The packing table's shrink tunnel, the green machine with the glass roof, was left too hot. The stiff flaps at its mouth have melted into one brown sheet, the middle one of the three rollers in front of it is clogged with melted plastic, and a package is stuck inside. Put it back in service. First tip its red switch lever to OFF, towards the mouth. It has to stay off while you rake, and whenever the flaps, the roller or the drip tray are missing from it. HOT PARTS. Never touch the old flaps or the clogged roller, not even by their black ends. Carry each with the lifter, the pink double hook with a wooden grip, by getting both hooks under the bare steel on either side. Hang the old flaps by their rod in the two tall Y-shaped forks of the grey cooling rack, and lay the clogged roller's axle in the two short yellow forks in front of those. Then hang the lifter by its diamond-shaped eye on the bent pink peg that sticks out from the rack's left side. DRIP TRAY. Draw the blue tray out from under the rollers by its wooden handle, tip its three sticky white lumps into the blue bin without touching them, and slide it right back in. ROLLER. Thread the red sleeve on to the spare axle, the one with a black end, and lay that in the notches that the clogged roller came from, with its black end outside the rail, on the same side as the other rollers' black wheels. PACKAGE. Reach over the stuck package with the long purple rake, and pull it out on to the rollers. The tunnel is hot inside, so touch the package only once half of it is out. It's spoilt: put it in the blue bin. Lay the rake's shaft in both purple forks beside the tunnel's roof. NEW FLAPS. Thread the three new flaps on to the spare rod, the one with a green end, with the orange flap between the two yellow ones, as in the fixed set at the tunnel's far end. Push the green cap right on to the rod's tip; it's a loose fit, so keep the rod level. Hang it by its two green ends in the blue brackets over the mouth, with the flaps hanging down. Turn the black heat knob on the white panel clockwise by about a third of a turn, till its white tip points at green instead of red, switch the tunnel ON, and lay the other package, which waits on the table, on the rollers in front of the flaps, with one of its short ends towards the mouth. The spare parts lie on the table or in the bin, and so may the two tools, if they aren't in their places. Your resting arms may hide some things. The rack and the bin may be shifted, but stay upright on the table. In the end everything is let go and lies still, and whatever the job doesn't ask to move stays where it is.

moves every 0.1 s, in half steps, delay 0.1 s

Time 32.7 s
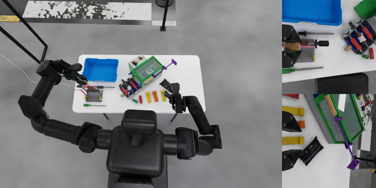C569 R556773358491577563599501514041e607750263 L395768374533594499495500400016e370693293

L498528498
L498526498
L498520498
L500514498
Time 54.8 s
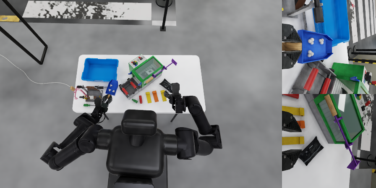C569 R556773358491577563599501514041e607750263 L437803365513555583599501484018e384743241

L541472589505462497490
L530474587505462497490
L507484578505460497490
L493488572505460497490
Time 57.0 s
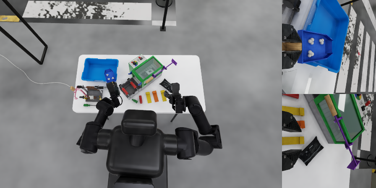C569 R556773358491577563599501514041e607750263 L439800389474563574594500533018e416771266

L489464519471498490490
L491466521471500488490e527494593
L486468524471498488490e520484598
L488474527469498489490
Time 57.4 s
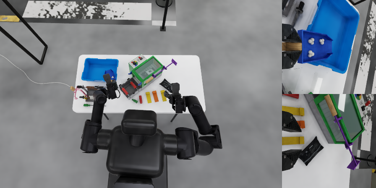C569 R556773358491577563599501514041e607750263 L437795391480579557594500533018e415767283

L492476527469498489490
L486478528467498491490e290326611
L471492518458498496490e347328605
L455498520456496498490e430360593
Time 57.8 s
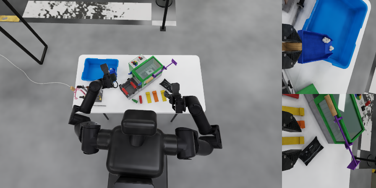C569 R556773358491577563599501514041e607750263 L439790396491592538595496532018e399750302

L461480535466496495490
L480476538469500491490
L480476540467500491490e529410579
L480474540469498491490
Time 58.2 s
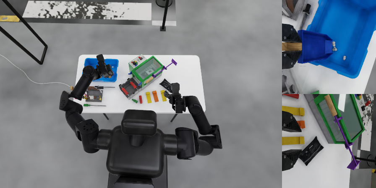C569 R556773358491577563599501514041e607750263 L435787401497599513594498533018e396729318

L478474539473498494490
L484488524484498498490
L488494512
hold
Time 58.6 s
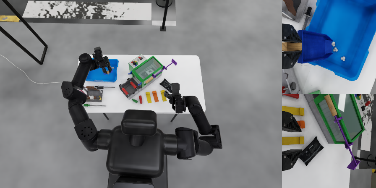C569 R556773358491577563599501514041e607750263 L432783407500600502594500535018e403719328

hold
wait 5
L507492481514500504490
L514486462529500510490
L528482433543506512490
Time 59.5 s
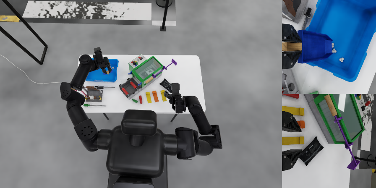C569 R556773358491577563599501514041e607750263 L432782404495599511593500536018e396720321

L541480417551512514490e394500395
L542488405549526507490e399480390
L541502397544540502490e409470388
L531520397531546498490
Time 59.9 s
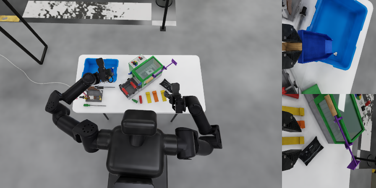C569 R556773358491577563599501514041e607750263 L437779392494591541597495525018e379720304

L520526408525548496490
L504532408523548495490
L493538400521546495490
L474548389521546495490
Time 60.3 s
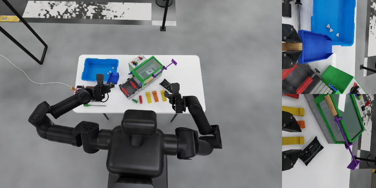C569 R556773358491577563599501514041e607750263 L441783375515580559599490488018e367709283

L461556381521546495490
L448574383519546495490
L448584389517546494490
L446602415519544495490
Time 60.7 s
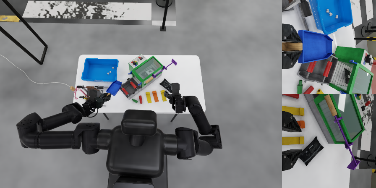C569 R556773358491577563599501514041e607750263 L434795353544565562585492448018e364697269

L456608439521544495490
L469606463519538497490
L475596480516532498490
L494572501510520499490
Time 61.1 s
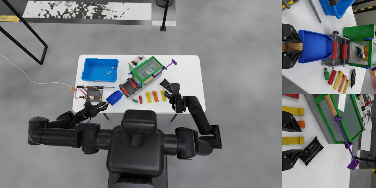C569 R556773358491577563599501514041e607750263 L430812344562555556568497427018e365708273

L508556513504508501490
L510524512
L505504505
L497496504
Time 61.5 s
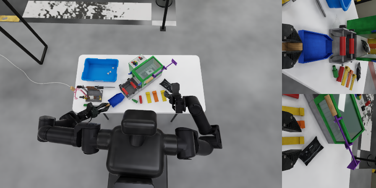C569 R556773358491577563599501514041e607750263 L431821345566554553563499422018e367719277

L500494502
L500494502
L500496502
hold
hold
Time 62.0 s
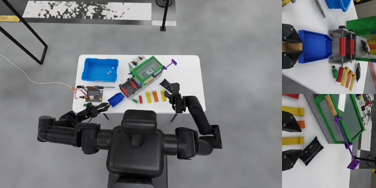C569 R556773358491577563599501514041e607750263 L431821345566553553563499422018e368720277

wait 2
L520502517
L538504532502500498490
L562498548
L565500552
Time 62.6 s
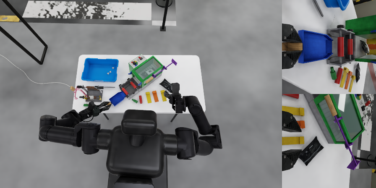C569 R556773358491577563599501514041e607750263 L436822350566553553563500422018e369722279

L568496557
L570496557
L570498557
L570498559
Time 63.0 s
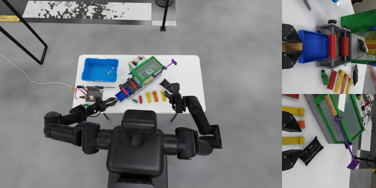C569 R556773358491577563599501514041e607750263 L450823361566553553563500422018e372728284

L561498551
L552500544500500500490
L534502529
L523500522
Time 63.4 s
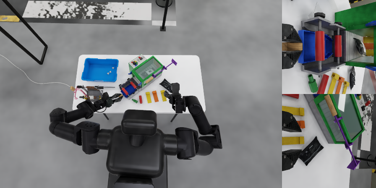C569 R556773358491577563599501514041e607750263 L459823368566553553563500422018e376732289

L512502512
L511502510
L505502505500500500528
L502500502500500500528
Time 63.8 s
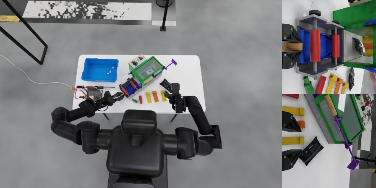C569 R556773358491577563599501514041e607750263 L462823371566552553563500422019e377733290

L500502502500500500525
L500502500498500502512
hold
hold
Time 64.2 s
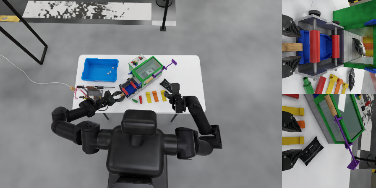C569 R556773358491577563599501514041e607750263 L462823371566553553563500422044e377733290

L498502500
hold
Le499506492
Le501506492
hold
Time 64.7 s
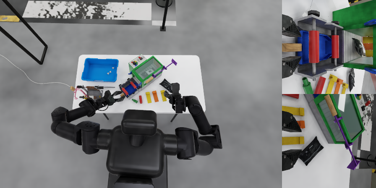C569 R556773358491577563599501514041e607750263 L462823371566553553563500422045e377734290

hold
hold
hold
hold
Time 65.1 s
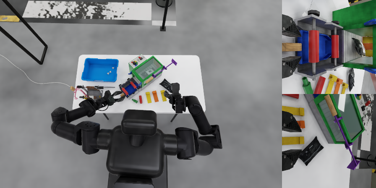C569 R556773358491577563599501514041e607750263 L462823371566553553563500422045e377734290

hold
hold
hold
R475520494 L478484485
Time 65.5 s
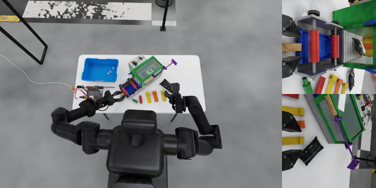C569 R556773358491577563599501514041e606751263 L462823371566553553563500422045e376732289

R451538489500500502500 L458468468
R414562477497498508500 L444446468499506510493
R401574475499498510500e441544473 L448430472495512519493
R389580472497496510500e438542469 L446398494493520531479
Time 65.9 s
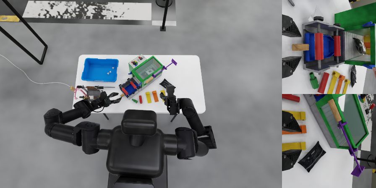C569 R547781357491576564599502513041e599757261 L453817365565558550560501420042e371724285

R390580468497496508500 L447378506492526541482
R387580469497498510500 L442366524493530546474
R390582468495498509500 L437372529493532547482
R392582468495498509500 L423394553493532549485
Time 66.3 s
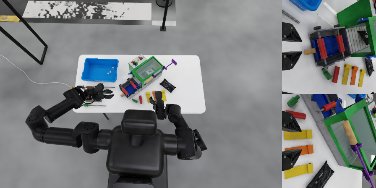C569 R524799352486576564599507513041e586764254 L438794364549583528538509408014e366708282

R395580470497498508500 L417414573492530551493
R411568473497498506500 L414452590493528547500
R425556475495498505500 L412478600494526544500
R460530486 L408522590491520537500
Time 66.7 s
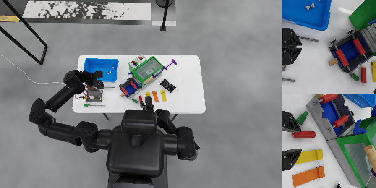C569 R507812348483576563598511513041e578767251 L419783379520597514512512401005e371711294

R483512493 L411546584492516529500e548542572
L420568565493510521500e544542555
L436578551494506513500
Re511498508 L462576527497502508500
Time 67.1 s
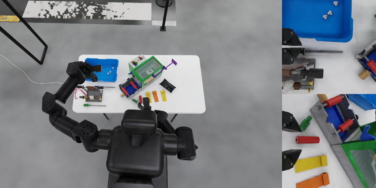C569 R505813347482576562598512514041e576768251 L403794394505599509500509400005e379718306

Re513498508 L482572510
L496544499
L498518498
hold
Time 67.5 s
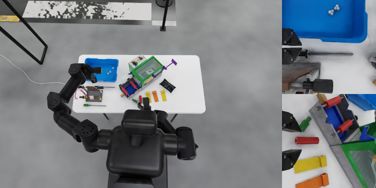C569 R505813348482576562598512514041e577768252 L401804395503600508500508400005e382721309

hold
L504500503
hold
hold
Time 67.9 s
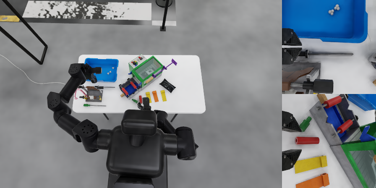C569 R505813347482576562598512514041e577768252 L401804395503600508500508400005e383722309

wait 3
L502524502502500500500
L501550504
L500562500500500500500
L499556504502500500500
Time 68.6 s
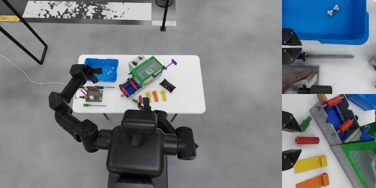C569 R505813347482576562598512514041e577768252 L402810397504599511500511401005e384724310

L498534516506500499500
L500516524510500499500
L500504530512500500500
L501502533512500500500
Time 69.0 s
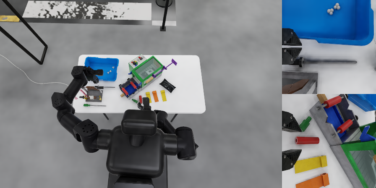C569 R505813347482576562598512514041e577768252 L402815402504598518499518402004e386726311

L501502533512500498500
L501502533514500498500
L495504505497498508505
L493508479480498515505
